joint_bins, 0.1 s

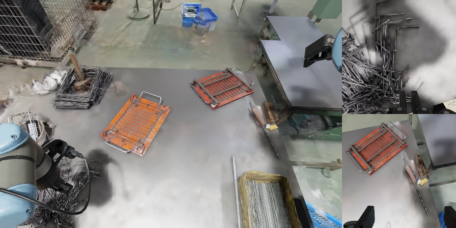R joints -88 -83 -86 -75 85 11, 544 -421 485, 47 -9 -88, -19 -98 0, 88. L joints -59 -63 -137 -73 96 50, 279 319 149, -8 3 -100, -33 -95 0, 11. Camera 159 -50 768, 60 4 -80, 6 -100 0

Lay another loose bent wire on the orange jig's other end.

128 128 128 128 128 128 255 135 120 123 141 129 134 32
